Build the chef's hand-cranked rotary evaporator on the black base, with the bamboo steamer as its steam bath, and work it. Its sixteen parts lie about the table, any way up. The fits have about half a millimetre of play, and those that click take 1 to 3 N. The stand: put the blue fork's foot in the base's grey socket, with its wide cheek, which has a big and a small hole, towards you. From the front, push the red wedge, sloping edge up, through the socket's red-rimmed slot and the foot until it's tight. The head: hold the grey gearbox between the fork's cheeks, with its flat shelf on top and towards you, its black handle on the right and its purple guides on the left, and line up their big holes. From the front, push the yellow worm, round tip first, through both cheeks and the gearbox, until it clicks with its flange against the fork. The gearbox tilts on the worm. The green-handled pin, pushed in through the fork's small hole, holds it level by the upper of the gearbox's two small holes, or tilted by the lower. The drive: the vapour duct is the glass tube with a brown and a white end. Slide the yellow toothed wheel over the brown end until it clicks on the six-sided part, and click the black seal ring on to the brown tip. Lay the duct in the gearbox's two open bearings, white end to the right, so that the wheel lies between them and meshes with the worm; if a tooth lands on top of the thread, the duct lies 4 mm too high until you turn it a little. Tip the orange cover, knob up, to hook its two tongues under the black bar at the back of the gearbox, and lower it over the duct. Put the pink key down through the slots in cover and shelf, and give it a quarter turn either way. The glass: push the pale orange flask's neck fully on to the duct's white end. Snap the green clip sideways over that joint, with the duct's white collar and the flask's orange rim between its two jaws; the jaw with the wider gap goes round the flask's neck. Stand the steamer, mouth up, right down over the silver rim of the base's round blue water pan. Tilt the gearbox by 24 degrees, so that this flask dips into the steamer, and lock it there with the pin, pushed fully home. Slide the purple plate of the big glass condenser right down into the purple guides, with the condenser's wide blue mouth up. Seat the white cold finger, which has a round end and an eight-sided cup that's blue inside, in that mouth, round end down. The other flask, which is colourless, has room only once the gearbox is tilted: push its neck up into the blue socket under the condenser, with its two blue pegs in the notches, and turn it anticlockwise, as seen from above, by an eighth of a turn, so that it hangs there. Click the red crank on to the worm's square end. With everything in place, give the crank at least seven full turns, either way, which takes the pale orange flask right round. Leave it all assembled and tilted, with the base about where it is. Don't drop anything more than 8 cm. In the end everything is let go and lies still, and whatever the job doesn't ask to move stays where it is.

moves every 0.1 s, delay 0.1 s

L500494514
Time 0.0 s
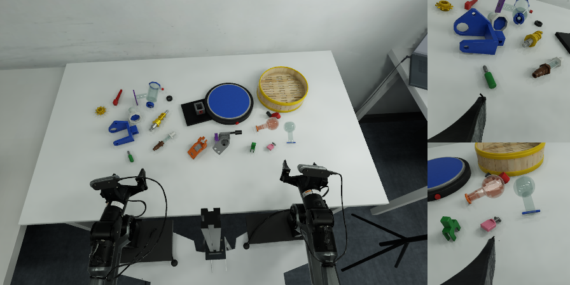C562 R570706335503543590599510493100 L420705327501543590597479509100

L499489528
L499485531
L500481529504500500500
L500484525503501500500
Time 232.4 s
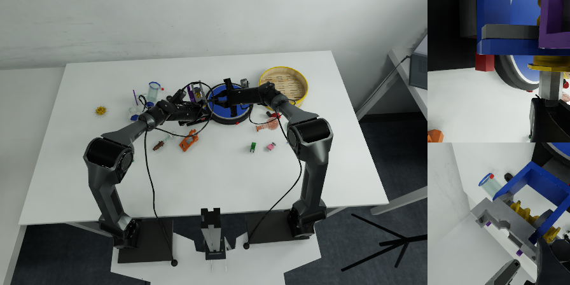C562 R494698401418550529520571433016 L486707390560568543567429520010

L495497509502497500491
L498498504
L500499500501499500491
L502500497500500500491
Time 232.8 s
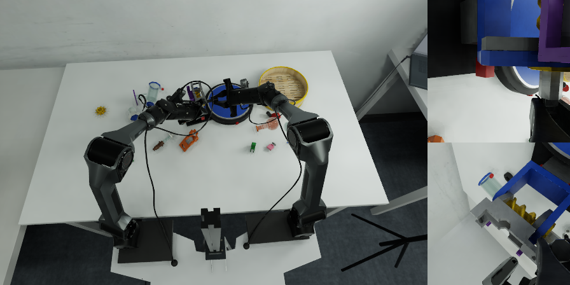C562 R494698400418550529520571433016 L486707392559568543567429520010

L502499498
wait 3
L500499499500499500514
L500499499500499500513
L500499499500499500510
L501500498
L502500497
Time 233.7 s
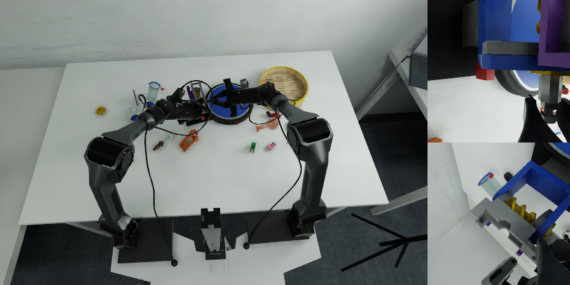C562 R494698400418550529520571433016 L485707392559568545567429520021

L501500497
L497498496
L492496495
L485489490
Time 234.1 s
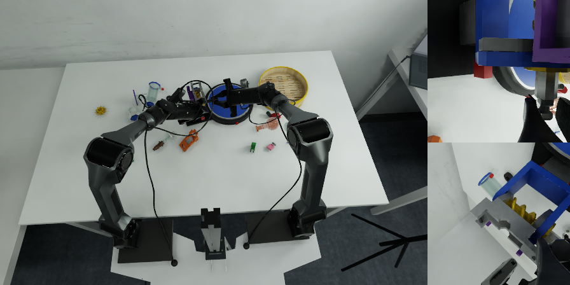C562 R494698400418550529520571433016 L485706391559567545567428520021

L479482486
L483486489
L490494493
L495501497
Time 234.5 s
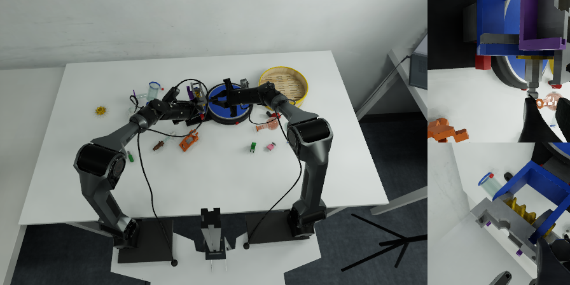C562 R494698400418550529520571433016 L481700389559567546567428519021

L497504498
L498503498
L498503498
L498503499
L499502499
hold
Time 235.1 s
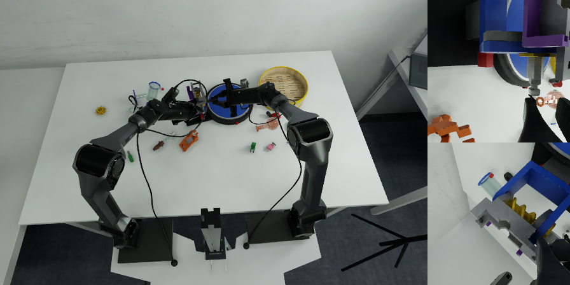C562 R494698400418550529520571433016 L481701388559567545567429520021

hold
hold
L489505498498500503509
L479509495497500506509
L468514491495501508505
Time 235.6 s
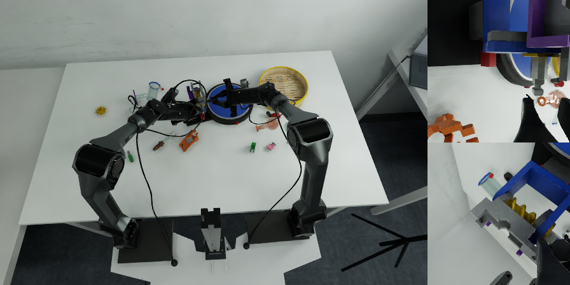C562 R494698400418550529520571433016 L479702387558569544568430520027

L463515489494501510500
L463514488494501510500
L463514487494500510500
L462514486493500510500
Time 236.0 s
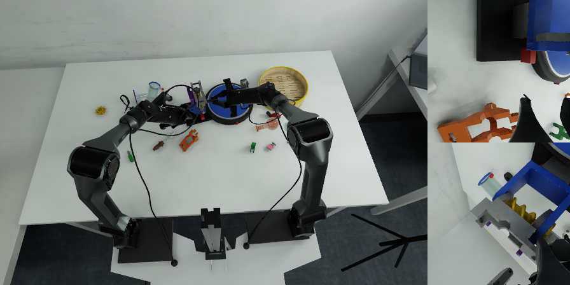C562 R494698400418550529520571433016 L467707383551578537575439525029

L463513486494500510500
L462512485493500511500
L461512484493499511500
L462511484493499510500
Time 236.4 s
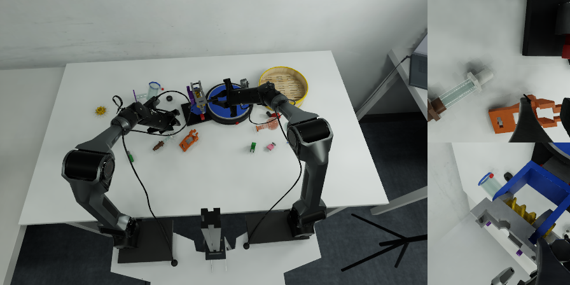C562 R494698400418550529520571433016 L453712377540587530582452530029

L462511483493498510500
L461511482492498510500
L463510482492498510500
L462509481492497510500
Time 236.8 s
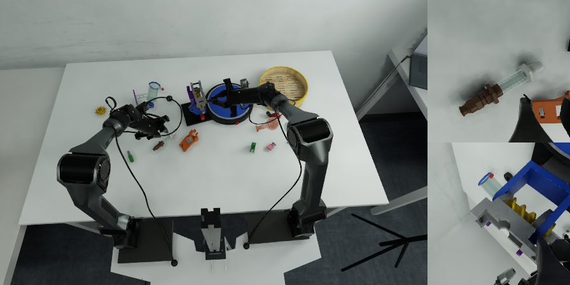C562 R494698400418550529520571433016 L442715372531592523586462535029

L462508480492497511500
L464507480493497510500
L463506479492497510500
L462506478492497511500
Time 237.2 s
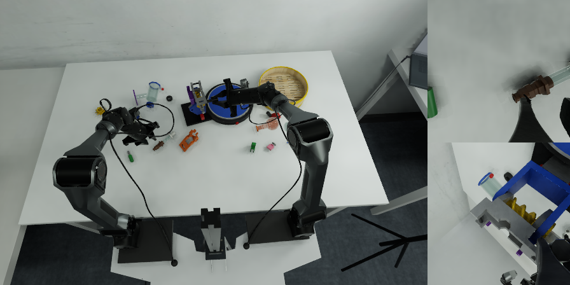C562 R494698400418550528520571433016 L429718364519597514588477541029

L468504482493497509500
L471503482494497508500
L475502484495497507500
L478502486495497507500
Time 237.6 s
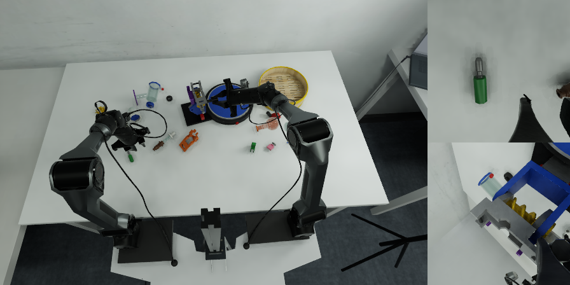C562 R494698400418550528520571433016 L419719358510599507588488545029

L481501488496498506500
L484501490497498505500
L487500491497499504500
L490500493498499503500
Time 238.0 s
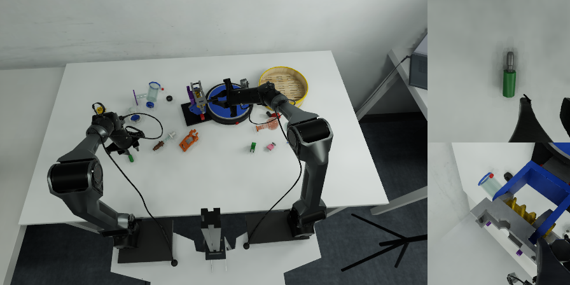C562 R494698400418550528520571433016 L414719354504600503588495547029

L494500496
L494500496499499502500
L494500495498499502500
L492500494498498502500
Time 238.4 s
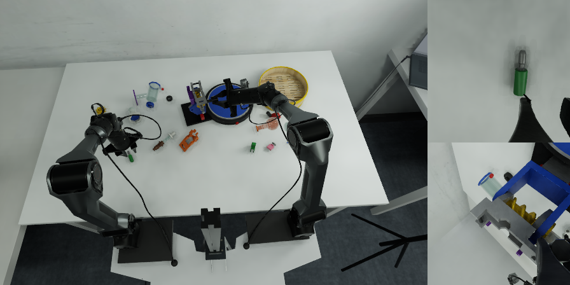C562 R494698400418550528520571433016 L412719353502600502588497547029

L493500495498498502500
L495500496
L497500498
hold
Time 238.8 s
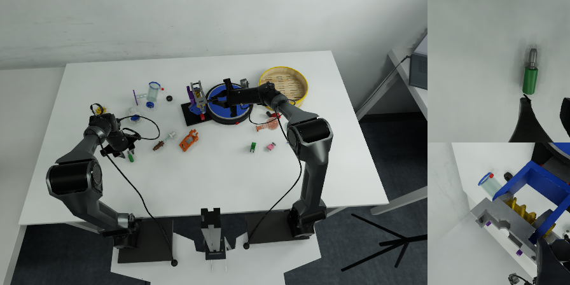C562 R494698400418550528520571433016 L410720352501600500587499549029

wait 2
L500510499
L500518499501501501500
L501522499
L500522503
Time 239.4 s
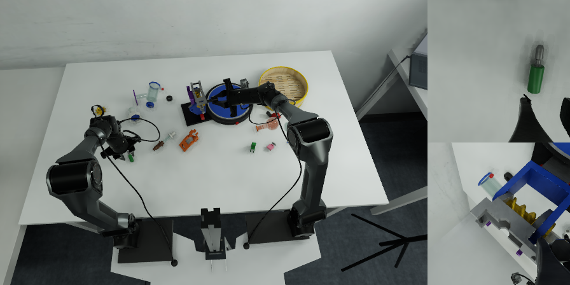C562 R494698400418550528520571433016 L410723350500600499587500549029

L500518504
L501515504
L501513504
L501513503
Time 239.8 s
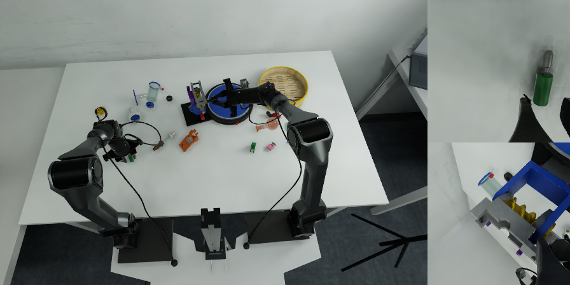C562 R494698400418550528520571433016 L410728350500600500587500549029

L501510503
L501510503
L501510503
L501510502
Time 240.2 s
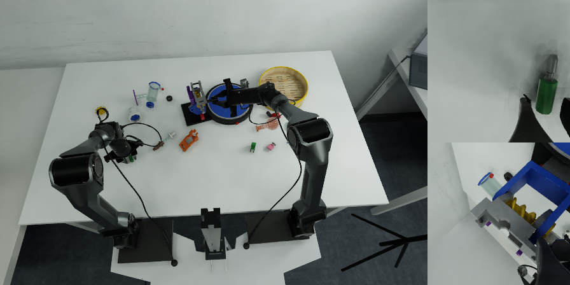C562 R494698400418550528520571433016 L410730350500600500587500549029

L501507502
L501505502
L501503503
L501503502
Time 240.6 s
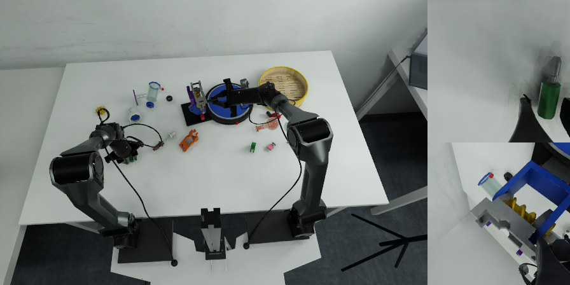C562 R494698400418550528520571433016 L410731350500600500587500549029

L501503502
L501503502
L501502501
hold
hold
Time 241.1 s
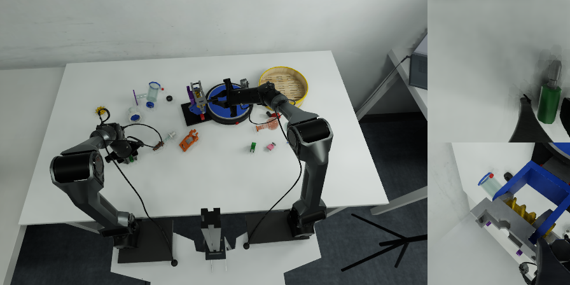C562 R494698400418550528520571433016 L410732351500600500587500549029

hold
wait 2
L500500500500500500471
L500500500500500500471
L500500500500500500484
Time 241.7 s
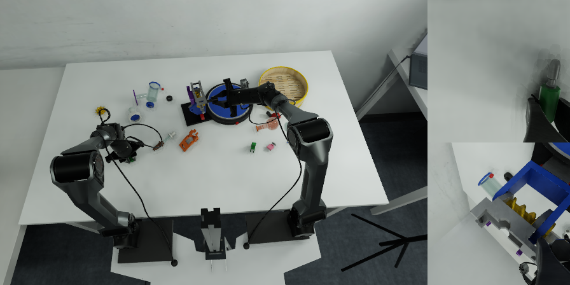C562 R494698400418550528520571433016 L410732351500600500587500548013

L500500500500500500488
L500500500500500500488
L500500500500500500488
L500496500
L499492500
L499482500
L499473501
L499476501
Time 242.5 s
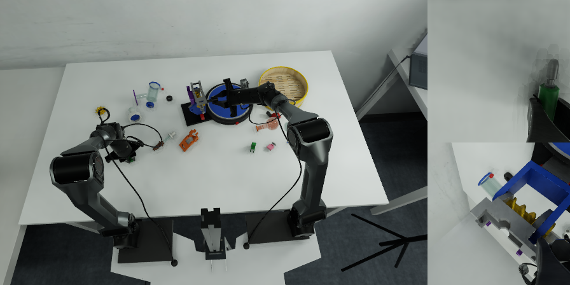C562 R494698400418550528520571433016 L410730351500600500587500548013

L499485501
L499492501
L499494502
L498494502
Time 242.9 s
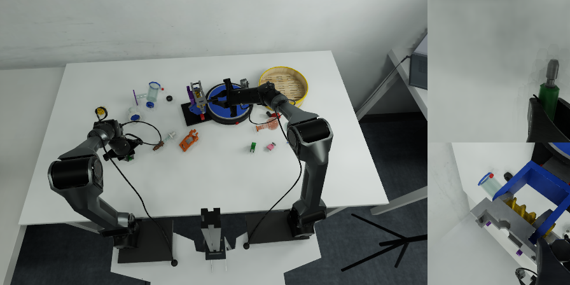C562 R494698400418550528520571433016 L410727351500600500588500548013

L498494502
L499495502
L499497501
L499498500
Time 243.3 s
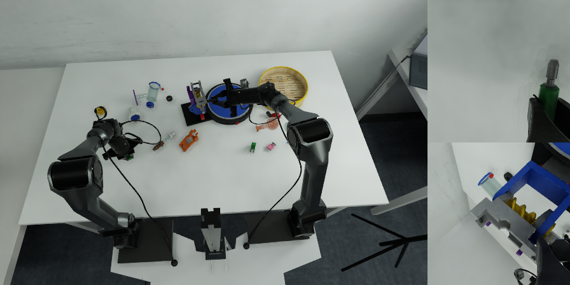C562 R494698400418550528520571433016 L410725351500600500588500548013

hold
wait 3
L511499503501500496490
L522498506502501492490
L534495509503502488490
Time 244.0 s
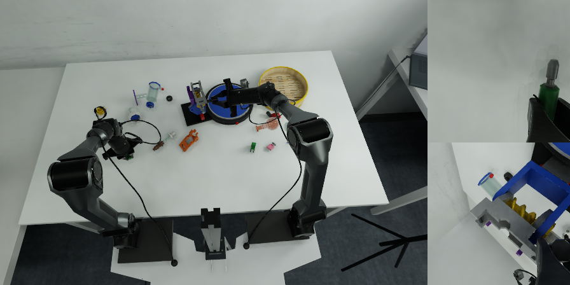C562 R494698400418550528520571433016 L411725351501600501588499548013

L544493511504503484490
L544493510504503485490
L545491510504503484490
L546489511505503484490
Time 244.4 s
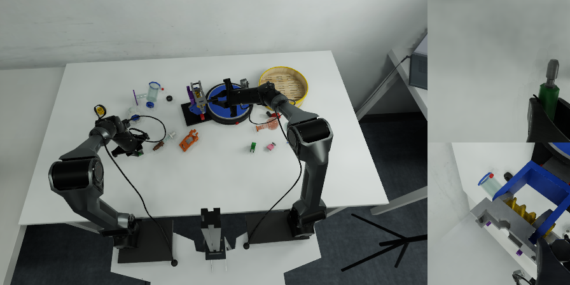C562 R494698400418550528520571433016 L423723355517598506587482545013

L543489510505503485490
L544487510505503484490
L544485511505503484490
L542484511505503485490
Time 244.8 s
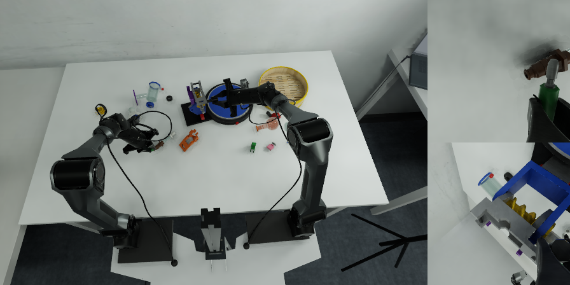C562 R494698400418550528520571433016 L436719359533594511584466541013

L542482510505502484490
L543481510505502484490
L541482509505502484490
L545477510507503483490
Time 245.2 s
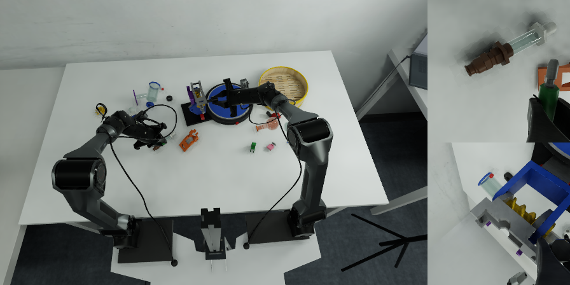C562 R494698400418550528520571433016 L448714363547587516579450537013

L549473511508503480490
L550472513508503480490
L548473514508503480490
L537481511505502484490
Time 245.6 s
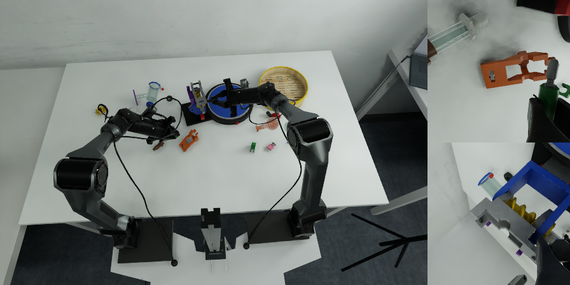C562 R494698400418550528520571433016 L461706367562576521570435530013

L533495515504504484490
L533505520504505484490
L525507516504504488490
L520509517504503489490
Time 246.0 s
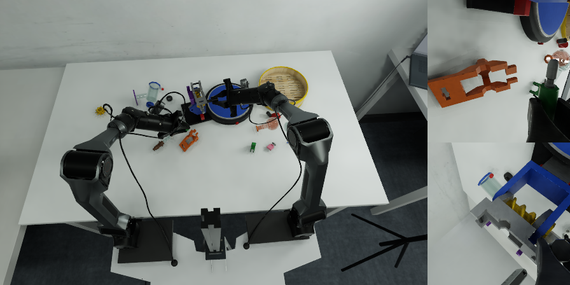C562 R494698400418550528520571433016 L471705373575562523558422522013

L516510518504502490490
L515511519504502491490
L510507512503501494490
L508505510502500495490
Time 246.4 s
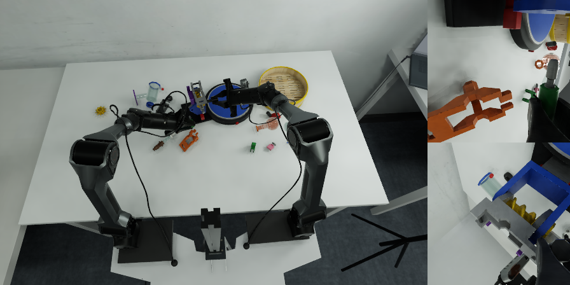C562 R494698400418550528520571433016 L474709379580555524552417518013

L507505510502500495490
L507506510502500495490
L507505509502500495490
L505503506501500496490
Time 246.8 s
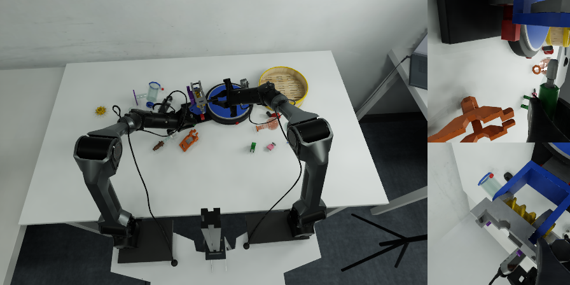C562 R494698400418550528520571433016 L476711382581552526550415515013

L504501506500500497490
L502501507
L501501509
L501502508499500497490
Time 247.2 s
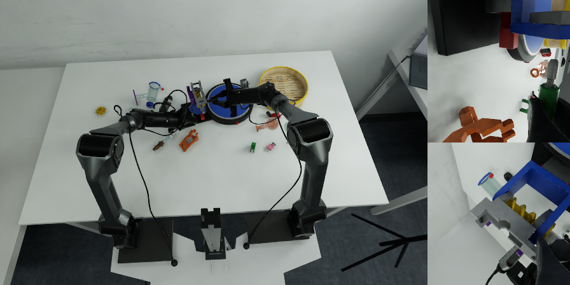C562 R494698400418550528520571433016 L476711384582551526549414514013

L501502504
L501502501
hold
hold
